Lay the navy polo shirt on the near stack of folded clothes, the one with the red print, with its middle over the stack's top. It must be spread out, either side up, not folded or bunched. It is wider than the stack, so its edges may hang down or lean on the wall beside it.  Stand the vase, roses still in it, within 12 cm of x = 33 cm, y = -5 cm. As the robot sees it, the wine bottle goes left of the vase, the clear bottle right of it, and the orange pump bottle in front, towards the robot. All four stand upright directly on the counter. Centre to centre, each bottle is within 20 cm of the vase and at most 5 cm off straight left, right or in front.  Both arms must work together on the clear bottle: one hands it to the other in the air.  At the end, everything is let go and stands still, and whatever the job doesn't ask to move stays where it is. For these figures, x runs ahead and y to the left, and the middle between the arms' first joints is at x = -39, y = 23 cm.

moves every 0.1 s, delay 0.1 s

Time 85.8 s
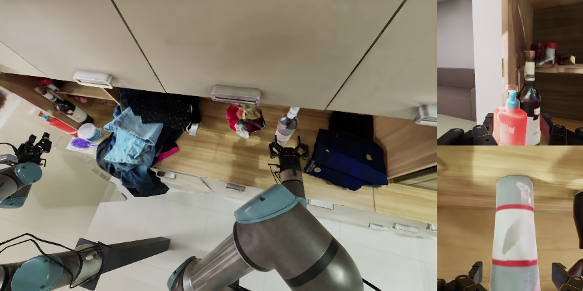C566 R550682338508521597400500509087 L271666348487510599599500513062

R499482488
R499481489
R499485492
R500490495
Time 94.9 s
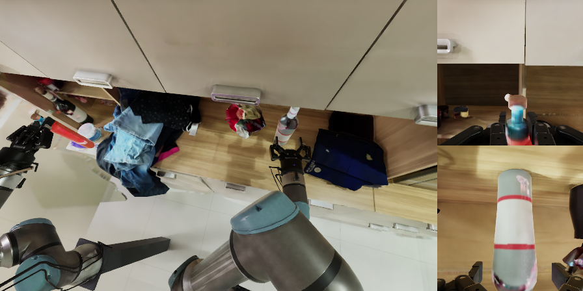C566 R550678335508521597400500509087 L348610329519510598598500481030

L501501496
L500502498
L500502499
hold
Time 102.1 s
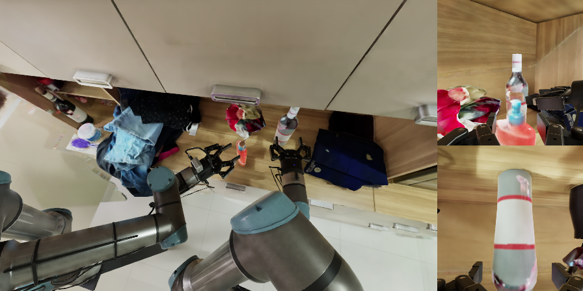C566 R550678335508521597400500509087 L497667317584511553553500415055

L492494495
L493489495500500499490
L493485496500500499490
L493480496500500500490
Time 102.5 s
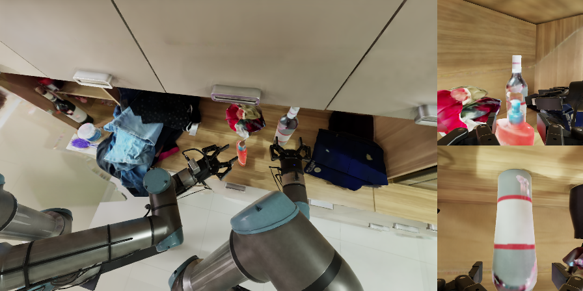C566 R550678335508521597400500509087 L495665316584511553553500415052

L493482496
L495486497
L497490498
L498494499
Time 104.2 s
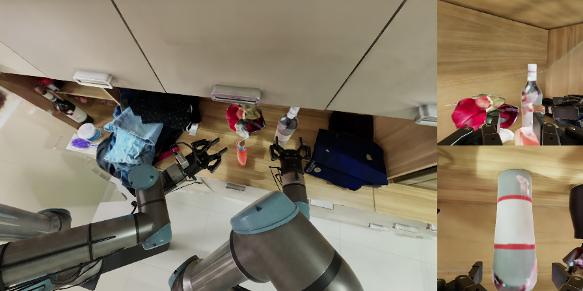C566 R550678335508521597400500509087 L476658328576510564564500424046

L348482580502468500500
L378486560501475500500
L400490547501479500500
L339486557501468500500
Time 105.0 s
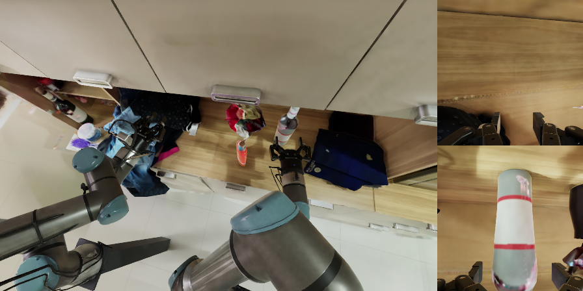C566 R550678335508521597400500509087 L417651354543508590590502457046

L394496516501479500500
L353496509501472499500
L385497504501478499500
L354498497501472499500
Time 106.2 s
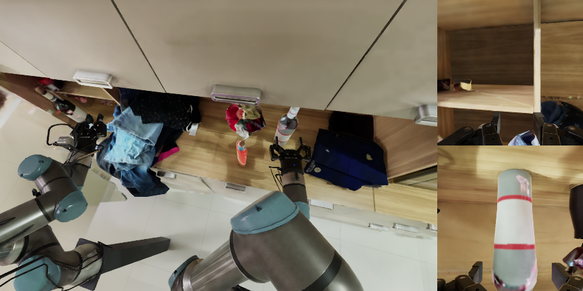C566 R550678335508521597400500509087 L352648356500506600600502500046

L498502499
hold
hold
hold
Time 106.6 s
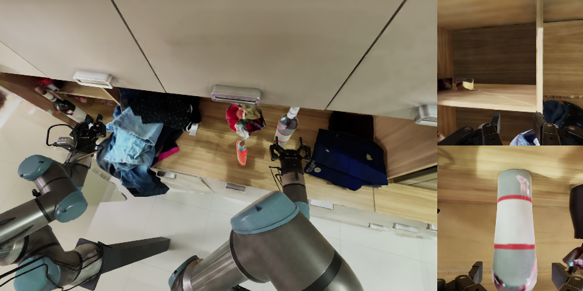C566 R550678335508521597400500509087 L352649356500506600600502500046

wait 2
L489500509500496500500
L457503528501485500500
L410509551501470500500
L361519567502455499500
L377518557502461499500
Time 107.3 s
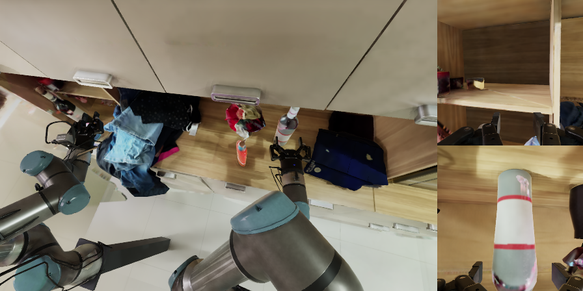C566 R550678335508521597400500509087 L334651366479505598598502520046

L405515540501470499500
L389521534501467500500
L376527529501464500500
L395523522501470500500
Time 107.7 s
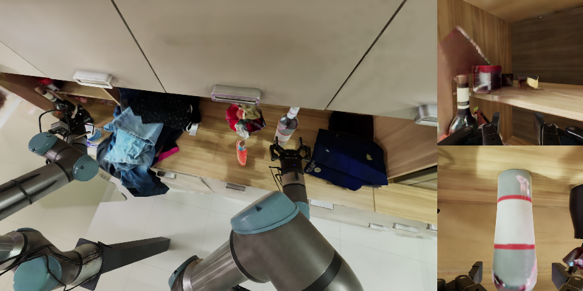C566 R550678335508521597400500509087 L307656375453504588588501547046

L406522516501474500500
L438516508501483500500
L462510505501489500500
L479506502501494500500
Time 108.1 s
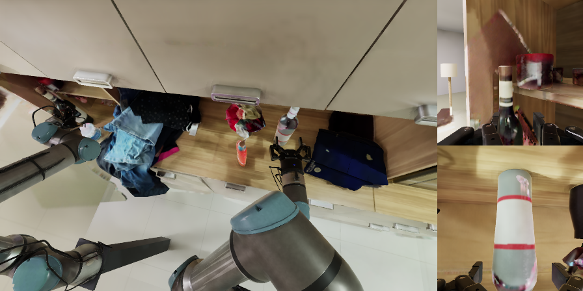C566 R550678335508521597400500509087 L290660377439504579579501561046

L490503502500497500500
L495501501
L498500501
hold
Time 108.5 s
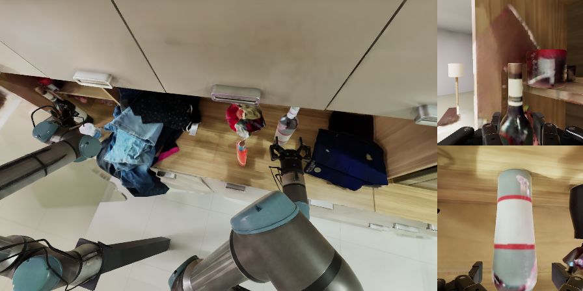C566 R550678335508521597400500509087 L288661378437504578578501563046

hold
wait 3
L494500511
L478501535
L459502557
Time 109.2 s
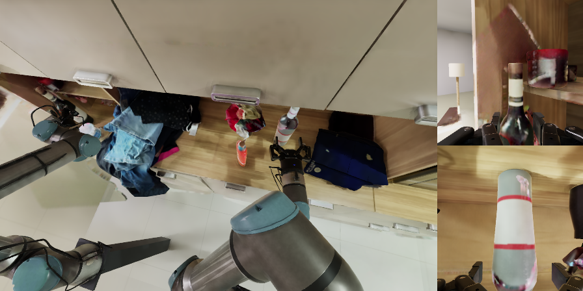C566 R550678335508521597400500509087 L286661381437504577578500563046

L452503562
L460503549
L472502532
L484502518
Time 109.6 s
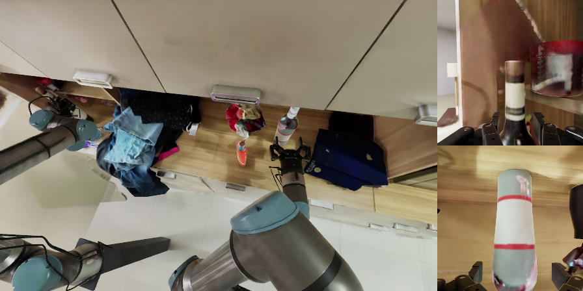C566 R550678335508521597400500509087 L277661392437504577578500563046

L492501509
L496501504
L498500501
hold
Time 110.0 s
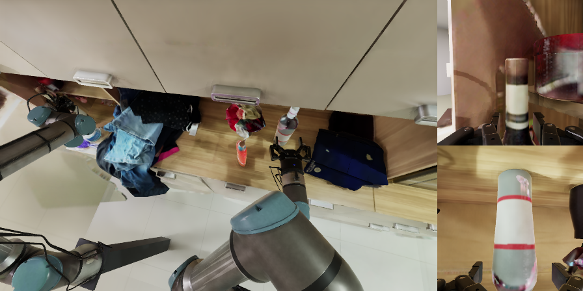C566 R550678335508521597400500509087 L275661395437504577578501563046

hold
L502500499
L502500499
L502500499
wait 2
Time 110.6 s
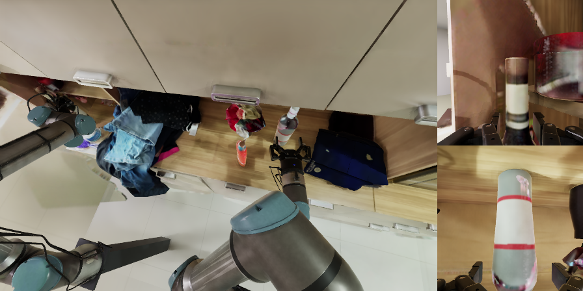C566 R550678335508521597400500509087 L275662395437504577578501563046

hold
hold
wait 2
L499500500501500500464
L499500500501500500464
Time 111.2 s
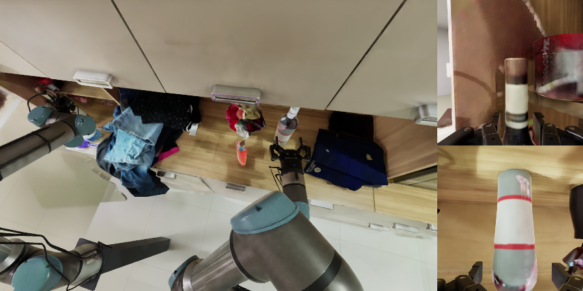C566 R550678335508521597400500509087 L275661395437504577578500563046

L499500500500500500464
hold
L500500500500500500474
L500500500500500500476
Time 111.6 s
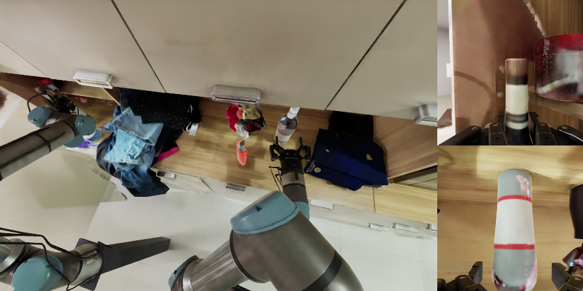C566 R550678335508521597400500509087 L275661395437503578578500563033

L500500500500500500476
L500500500500500500476
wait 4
L499496495
L499493491
L498489486
L498485484
L498484484
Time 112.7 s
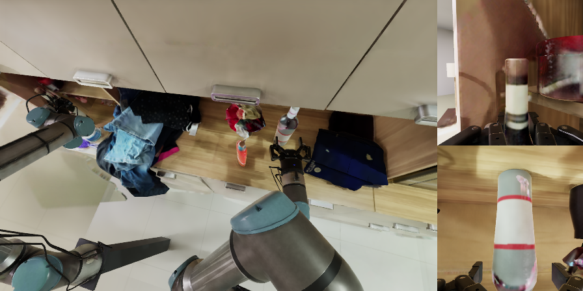C566 R550678335508521597400500509087 L274660392437504578578501563033

L499481488
L500479491
L500476494501501500490
L501474495
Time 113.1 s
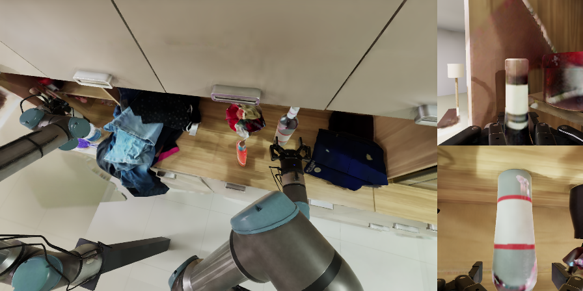C566 R550678335508521597400500509087 L274656389437504577578501563033

L501473496500502500490
L501472497
L501472498
L501473498
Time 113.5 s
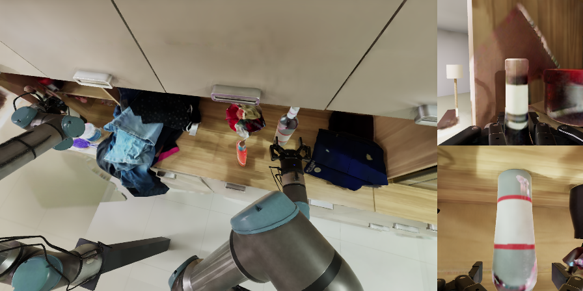C566 R550678335508521597400500509087 L274651388438504578578501562033

L501474496501503500490
L502475493501504500490
L502475491501505500490
L503476489501506500490
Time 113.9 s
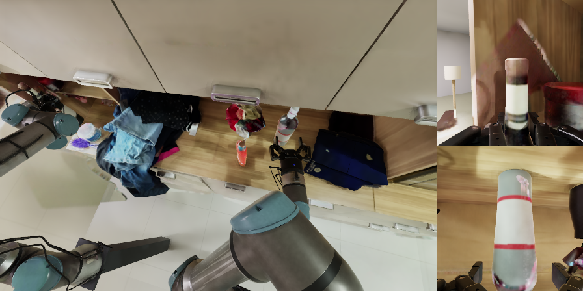C566 R550678335508521597400500509087 L274644386440504580580501560033

L503477487501506499490
L504477487501506499490
L504477487501506499490
L503480489501505500490
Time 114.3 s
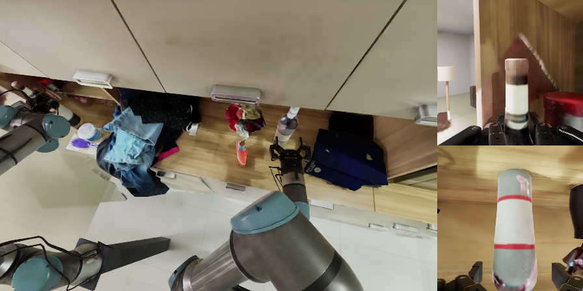C566 R550678335508521597400500509087 L275640383444504583583501556033

L503482487501506500490
L504483486501506500490
L505484483501507500490
L505484482501508500490
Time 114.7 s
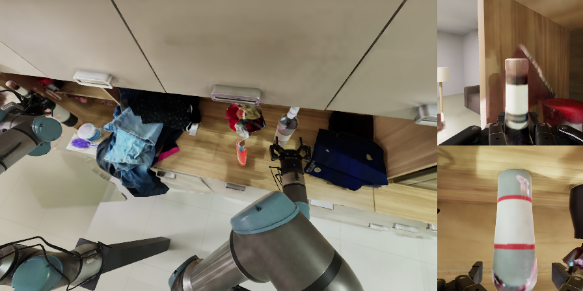C566 R550678335508521597400500509087 L276636381448504585585501552033

L505484481501509500490
L505484480501509500490
L506484480501509500490
L505486484501507500490
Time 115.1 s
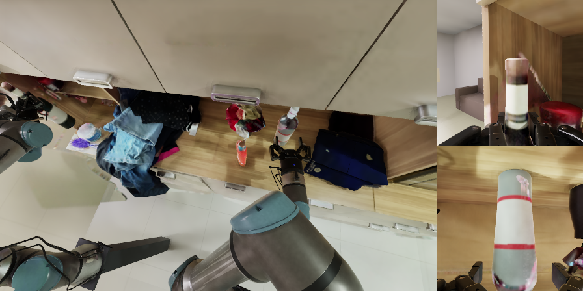C566 R550678335508521597400500509087 L277633375455504589589501545033

L505486484501507500490
L505486484500507500490
L505485482500508500490
L505486483500508500490
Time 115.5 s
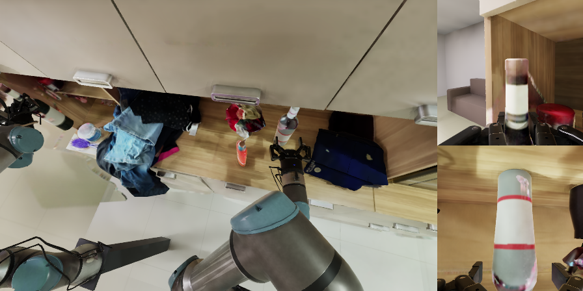C566 R550678335508521597400500509087 L278630372459504591591501541033

L504489487501506500490
L503492492501504500490
L502494496
L501496498
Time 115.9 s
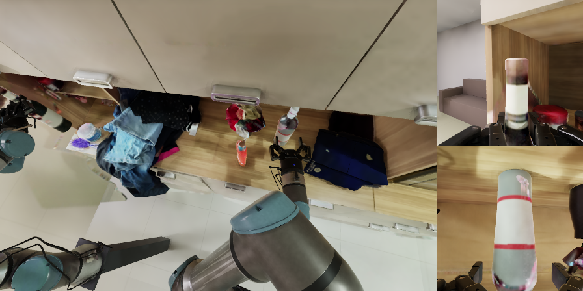C566 R550678335508521597400500509087 L279628369464504593593501536033

L501497499
L500497500
L500497500
L500497500
L500498500
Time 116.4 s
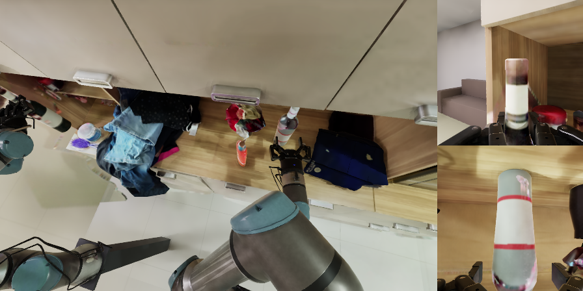C566 R550678335508521597400500509087 L279628369464504593593501536033

hold
hold
hold
hold
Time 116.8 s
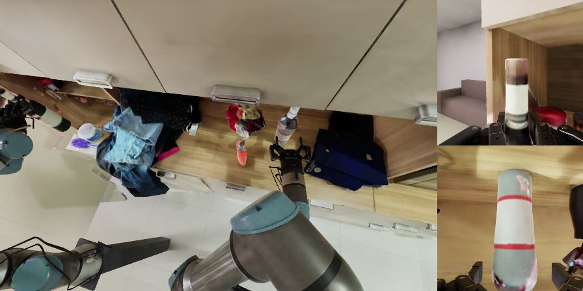C566 R550678335508521597400500509087 L279627369464503593593500536033

hold
L505500500
L518497498500502500490
L539493494500504499490
L563489487499507499490
L586486479499510499490
L604483469499513499490
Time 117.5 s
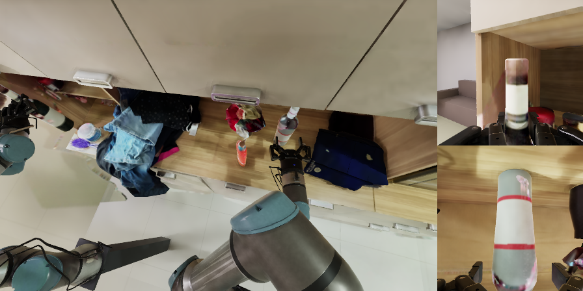C566 R550678335508521597400500509087 L289625367468504595595500532033

L617482458499515500490
L622483446499517500490
L594487455499513500490
L591489448499514500490
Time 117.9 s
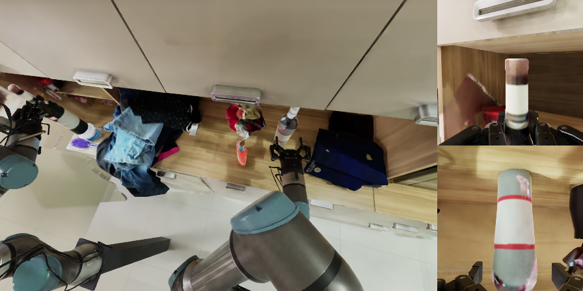C566 R550678335508521597400500509087 L318621358480504598598500520033

L587492441500515500490
L588494433500517500490
L585496426500519500490
L576500426500520501490
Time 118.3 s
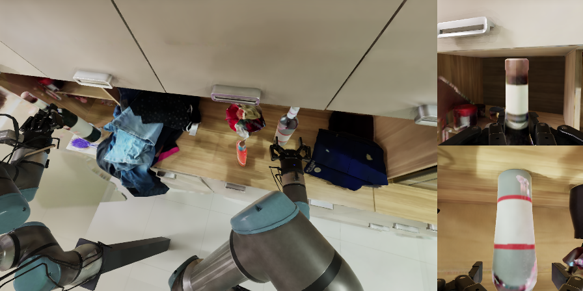C566 R550678335508521597400500509087 L339618344492504600600500508033

L565503429500519501490
L554506436500518501490
L543508445500516501490
L534509455501514500490
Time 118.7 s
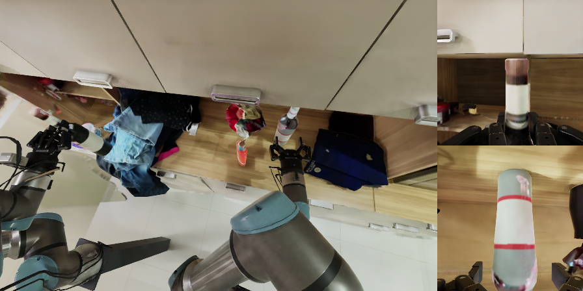C566 R550678335508521597400500509087 L356619326510504599600500490033

L525508465501512500490
L517507475500509500490
L511505484500505501490
L506504491500503501490
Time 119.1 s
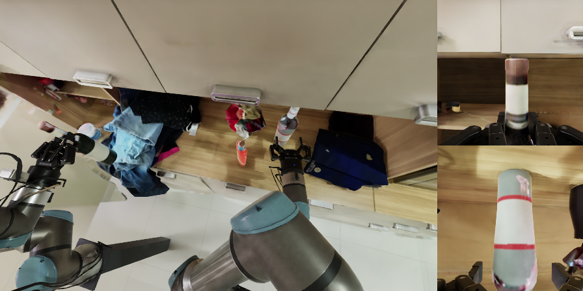C566 R550678335508521597400500509087 L361620319518503598598500482033

L503502496
L501502498
hold
hold
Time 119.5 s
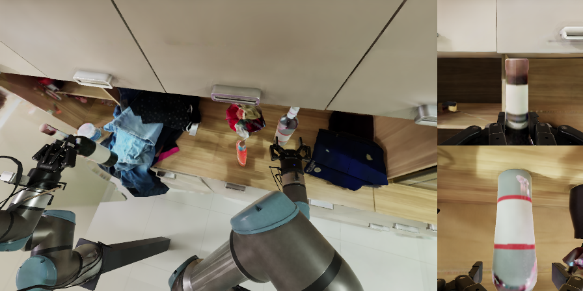C566 R550678335508521597400500509087 L361621318518503598598500482033

hold
L504500501
L516496503500502500490
L535492506499505500490
L559487511499508500490
L583484516499512499490
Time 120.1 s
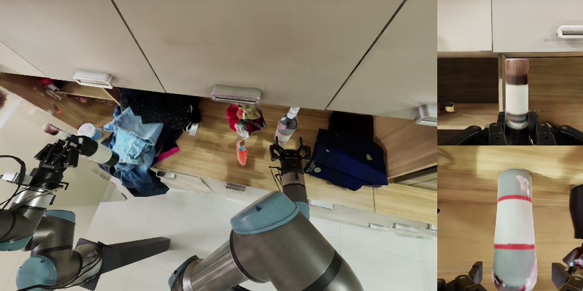C566 R550678335508521597400500509087 L366620319521504598598501479033

L607485523499515499490
L628489532499518499490
L604493527499514499490
L615500535499516499490
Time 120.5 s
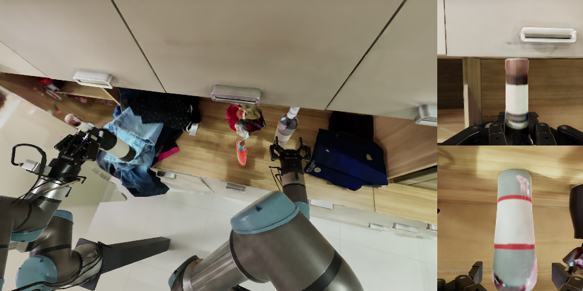C566 R550678335508521597400500509087 L392617324533505594594500467033

L624510542499517499490
L600510536500514499490
L613521545500516499490
L619533553500518499490
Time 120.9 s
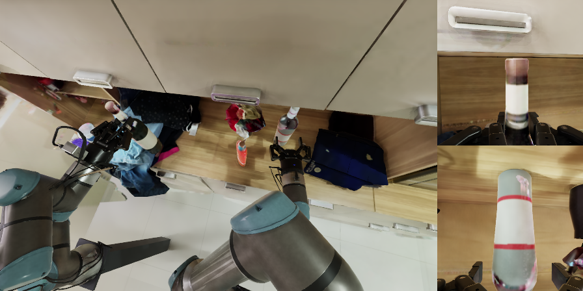C566 R550678335508521597400500509087 L418619333545506589590500455033

L595529544500514499490
L601541552500516499490
L601553558501517499490
L579545548501514499490
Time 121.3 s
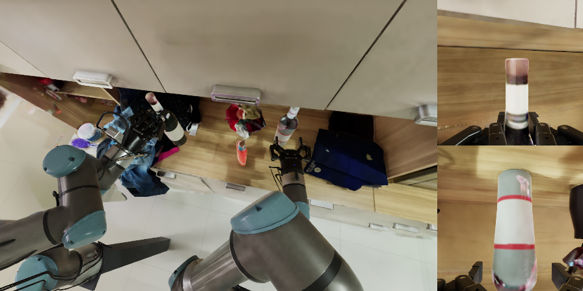C566 R550678335508521597400500509087 L446630347558506582582500442033

L579555552501515499490
L573563554501515499490
L569570555501515499490
L561571552501514499490
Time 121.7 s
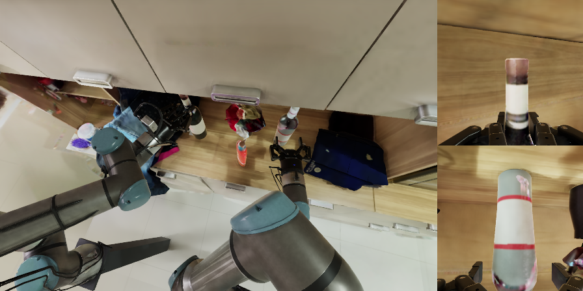C566 R550678335508521597400500509087 L464644359567505574574500433033

L549564545501512499490
L535549534501509499490
L522532523501506499490
L512518514501504499490
